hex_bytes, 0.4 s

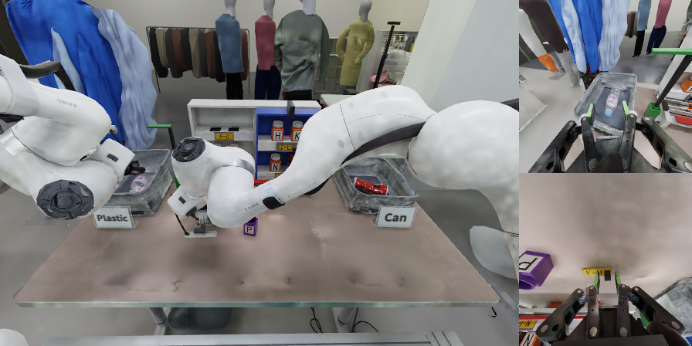R -146 533 533, -3 93 37, -100 1 -9, 36. L -413 356 567, -35 35 87, 93 0 38, 59. Camera 561, 1 55 83, 100 -2 0

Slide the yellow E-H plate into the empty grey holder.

8027FF84D7FE7F781AFFE800800800800800800545
